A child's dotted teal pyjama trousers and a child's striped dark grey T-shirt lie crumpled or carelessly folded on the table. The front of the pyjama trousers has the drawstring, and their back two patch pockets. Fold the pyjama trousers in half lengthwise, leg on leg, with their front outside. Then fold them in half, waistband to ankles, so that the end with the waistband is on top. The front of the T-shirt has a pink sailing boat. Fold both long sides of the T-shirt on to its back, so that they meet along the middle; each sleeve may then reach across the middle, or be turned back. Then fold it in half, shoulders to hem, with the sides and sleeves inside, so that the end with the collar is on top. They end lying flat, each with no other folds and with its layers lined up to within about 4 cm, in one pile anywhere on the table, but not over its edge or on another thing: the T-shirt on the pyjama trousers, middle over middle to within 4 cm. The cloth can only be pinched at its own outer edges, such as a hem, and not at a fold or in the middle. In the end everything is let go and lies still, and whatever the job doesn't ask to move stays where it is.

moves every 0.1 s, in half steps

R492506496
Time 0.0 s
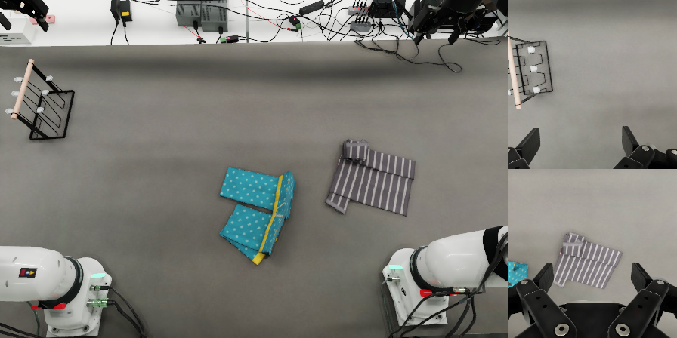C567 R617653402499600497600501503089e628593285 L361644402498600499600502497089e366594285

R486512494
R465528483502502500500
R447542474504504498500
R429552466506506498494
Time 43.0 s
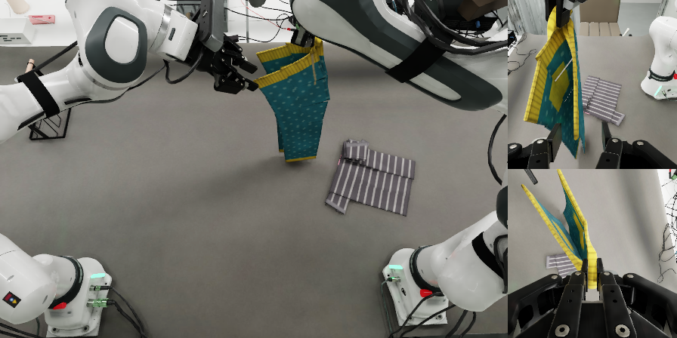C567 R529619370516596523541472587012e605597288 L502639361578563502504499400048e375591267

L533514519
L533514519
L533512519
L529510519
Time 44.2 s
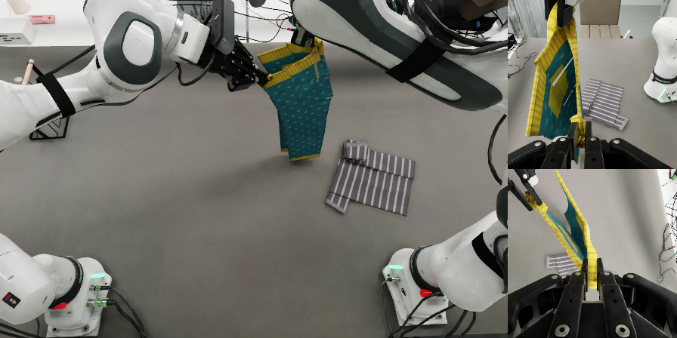C567 R529619370516596523541472587012e605597288 L508642364579561502503500400013e379592271

L500498504500500500488
L496496500
L494496498
L494498496
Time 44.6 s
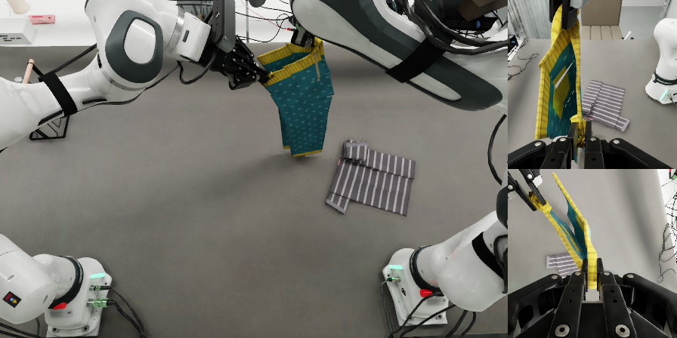C567 R529619370516596523541472587012e605597288 L508641365579561503504500400013e379592272

L494500494
L496500494
L496500494
L496500494
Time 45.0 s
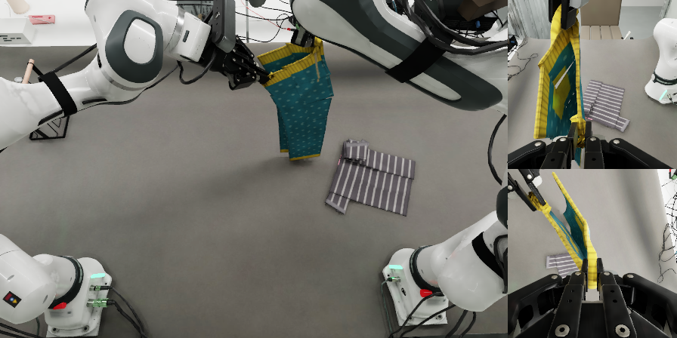C567 R529619370516596523541472587012e605597288 L508641364579561502503500400013e379592272

L494500496
L494500496
L494500498
L496500498
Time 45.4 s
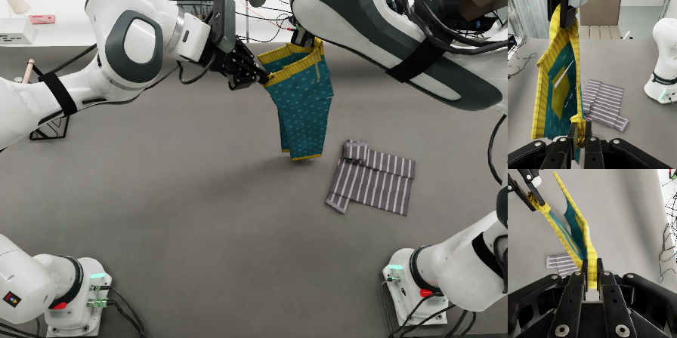C567 R529619370516596523541472587012e605597288 L508641364579561502503499400012e379592272

L496498498
L496500498
L496500498
L496502498
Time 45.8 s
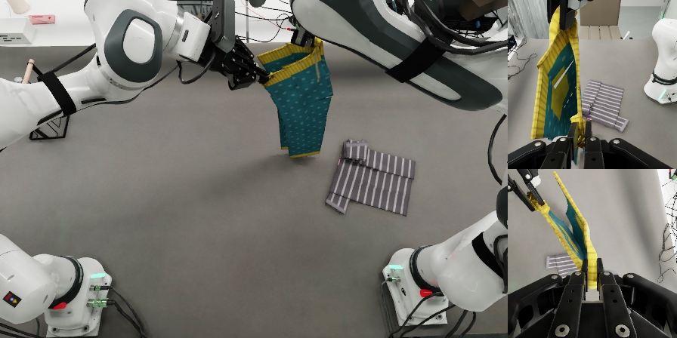C567 R529619370516596523541472587012e605597288 L508641364579561502503500400012e379592272

L496502498
L496504500
L496504500
L496504500
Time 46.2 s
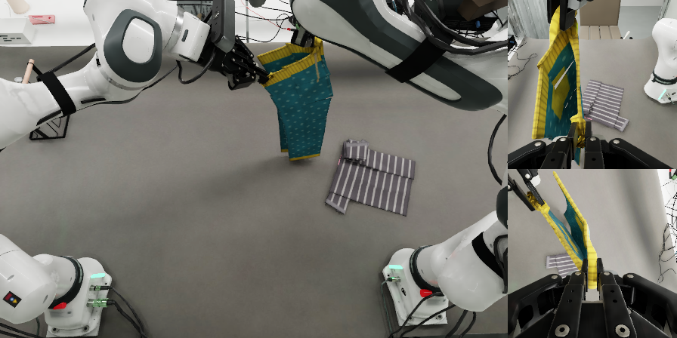C567 R529619370515596523541472587012e605597288 L508641364579561502503500400012e379592272

L498504498
R498498498 L496502496
R496498498498498502490 L494498496
R492498494498494502490 L490494494502498504490
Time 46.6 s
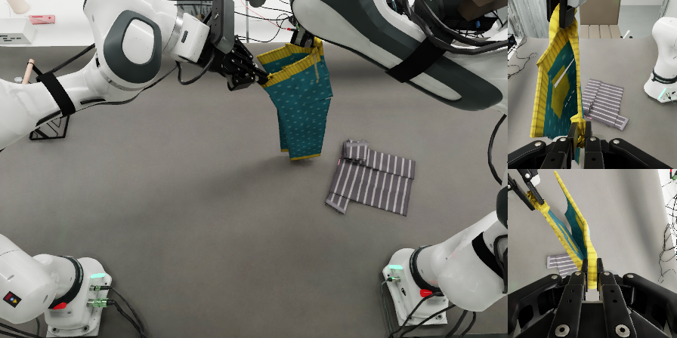C567 R529619369515596523541473587012e605597288 L507641364579562502503500400012e379592271

R488496492496490504490 L486490492
R484494488496486504490 L480484487502496506490
R480490483496482504490 L476482483502496508490
R477488479496476504490 L469478477502494510490
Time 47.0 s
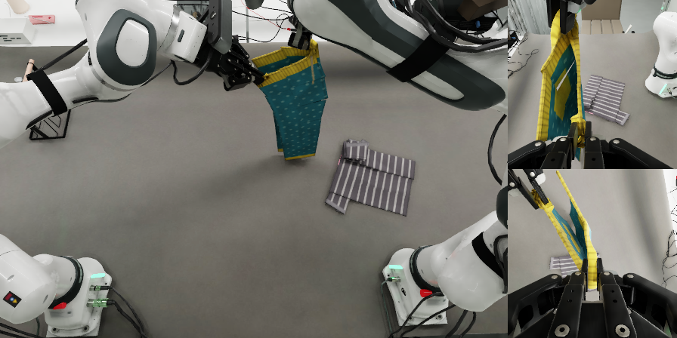C567 R526619368512597521537476590012e605597288 L505639362576564504504502400012e377591269

R473486475494472506490 L465474475502494512490
R467482469494468506490 L459470471504494514490
R465480465494466508490 L455468469504494516490
R461478463494464510490 L451466464506492516490
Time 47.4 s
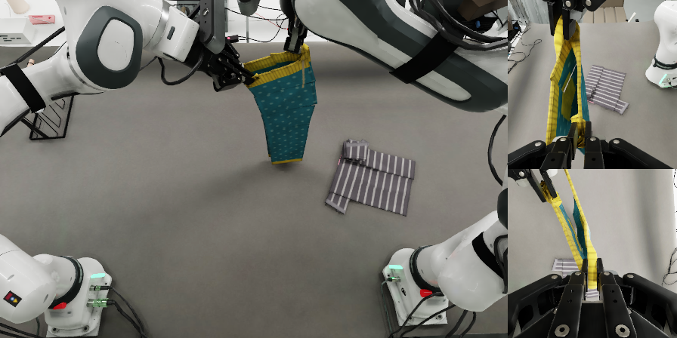C567 R521619364505598518525481595012e605597288 L499635359571570507506504400012e373591263

R459478461494462510490 L449464462505492518490
R459478461494460510490 L451464462505492518490
R461478463496462510490 L453464465506492516490
R475482473498472506490 L469474477504494510490
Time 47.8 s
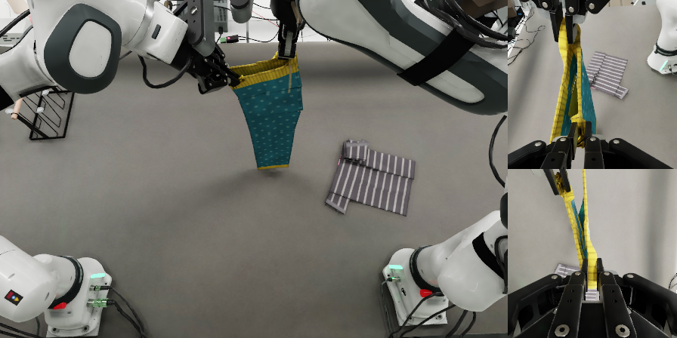C567 R514617358497599515509485598012e605597287 L491630353563577512509508401012e369590256

R479484477498474506490 L473478481504494510490
R481486479498476506490 L476484485504494508490
R484486484498478506490 L482486487502496508490
R486486484500482504490 L484484488502496506490
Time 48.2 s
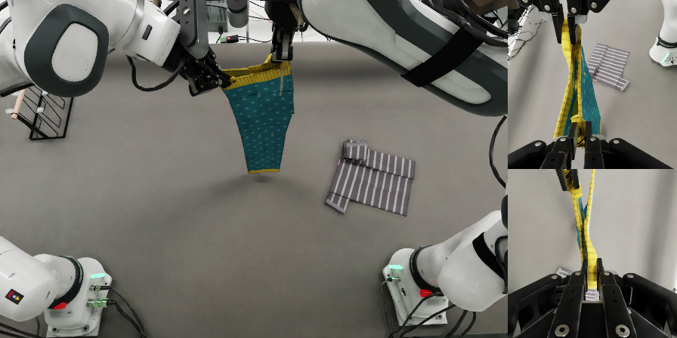C567 R510616355493599513500487599012e605597287 L487628350559580514510510401012e368591252

R488488486500482504490 L486484490502496506490
R490488486500484504490 L488482492502496504490
R494488490500486502490 L492484494
R496488490500488502490 L494484494502498502490
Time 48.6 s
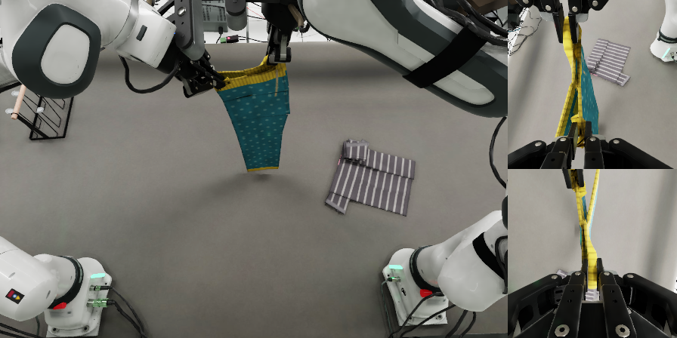C567 R509615354490599512495487599012e605597286 L484627349557581515511511401012e367591250

R494488490500486504490 L494484494502498502490
R494490490500488504490 L496486494502498502490
R496490492502488502490 L496486494502498502490
R500490492502490502490 L498486496
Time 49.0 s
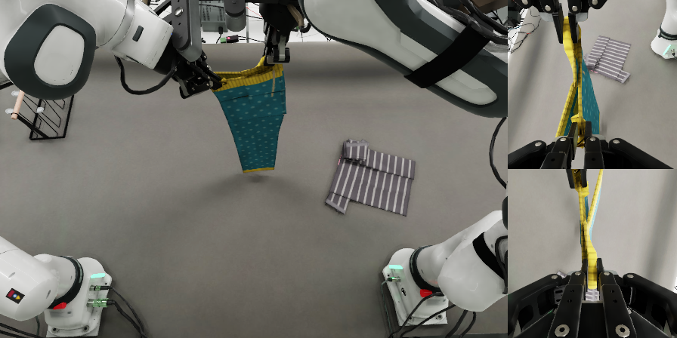C567 R507615353488599511491488599012e605597286 L483626348555582516511512401012e366591249

R502492494502492500490 L500488498
R504492494502494500490 L504488500
R506494496 L506490502
R506494496 L506492502
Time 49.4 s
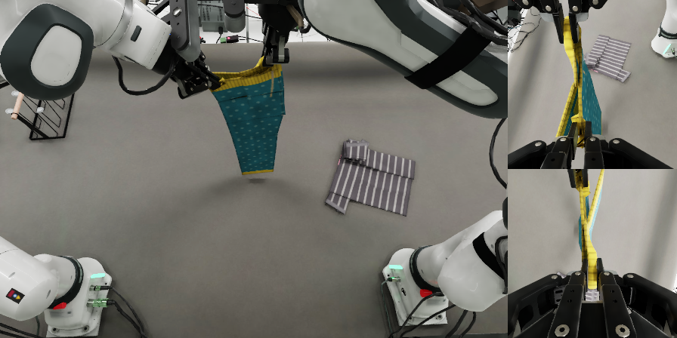C567 R506615352488599511490487599012e605597286 L482625348554582517512512401012e366591248

R506494496 L506492502
R506494498 L506492502
R508496500 L506490502
R506500500 L506492502
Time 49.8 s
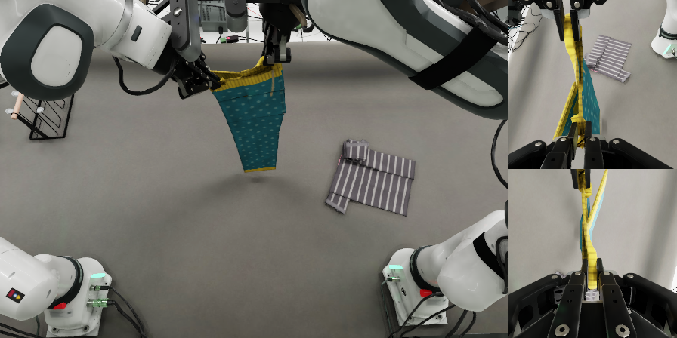C567 R507613352487598512488487598012e606597286 L482625347554582517512512401012e366591248

R506502502 L504494502
R504504500 L504496502
R502504500
hold
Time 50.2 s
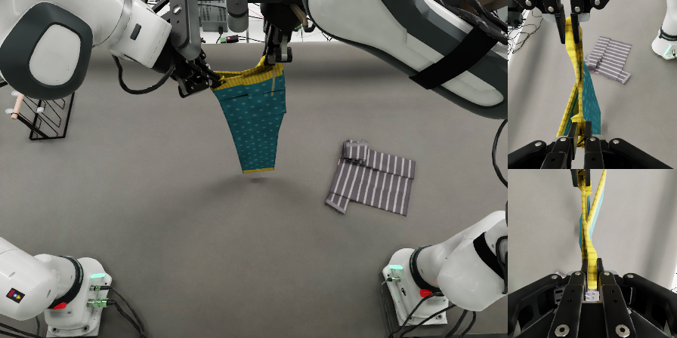C567 R507614352487599512488487598012e606596286 L482624347555582517512513402012e366591248

hold
hold
hold
hold
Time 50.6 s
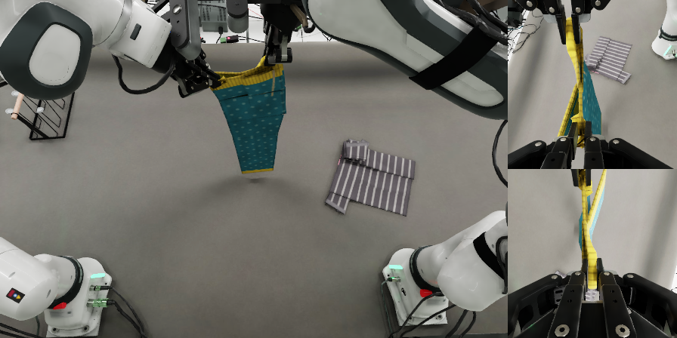C567 R507614352487599512488487598012e606596286 L483624347555582517512513402012e366591248

hold
hold
hold
hold
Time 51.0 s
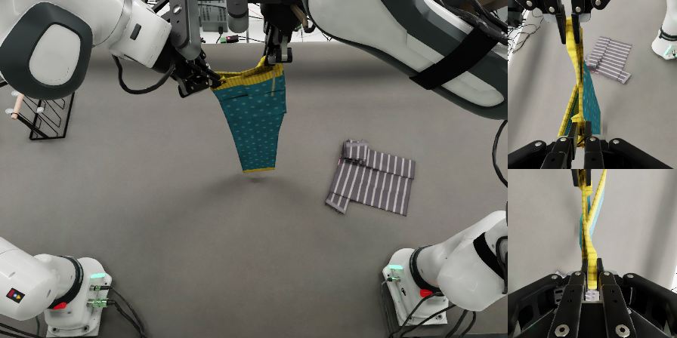C567 R507614352487599512488487598012e606596286 L482624347555582517512513402012e366591248

hold
hold
hold
hold
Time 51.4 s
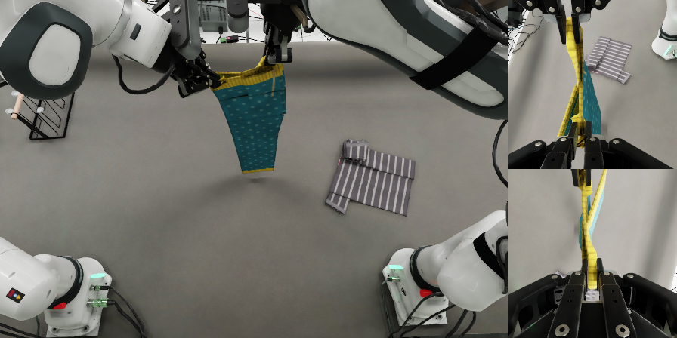C567 R507614352487599512488487598012e606596286 L483624347555582517512513402012e366591248

hold
hold
hold
hold
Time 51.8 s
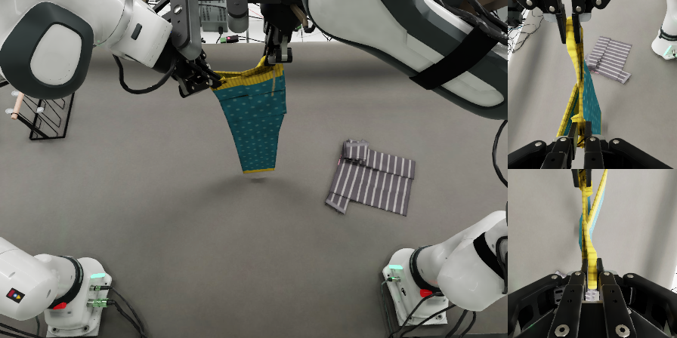C567 R507614352487599512488487598012e606596286 L483624348555582517512512402012e366591248

hold
hold
hold
hold
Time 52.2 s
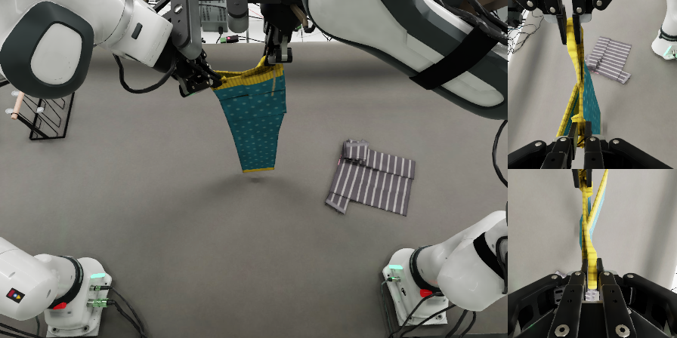C567 R507614352487599512488487598012e606596286 L483624348555582517512512402012e366591248

hold
hold
hold
hold
hold
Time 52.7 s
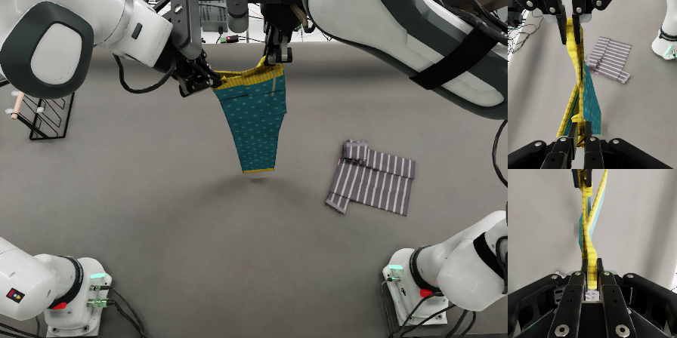C567 R507614352488599512488487598012e606596286 L483624348555582517512512402012e366591248

hold
hold
hold
hold
hold
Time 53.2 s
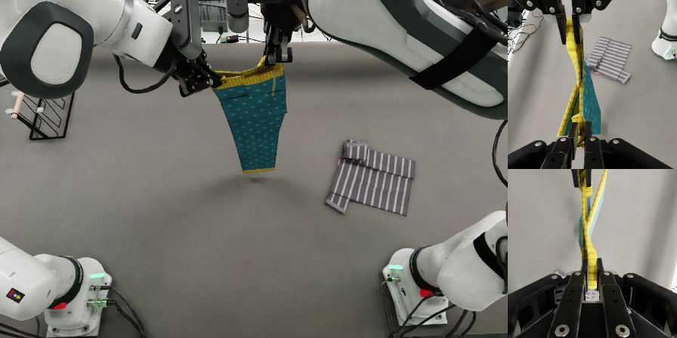C567 R507614352488599512488487598012e606596286 L483624348555582517512512402012e367591249

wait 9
R500514510 L498514510
R499526520 L497526520502500502490
R499548538500500502490 L497550538
R496566554 L494570550
R498576560502498506490 L492582558502500504490
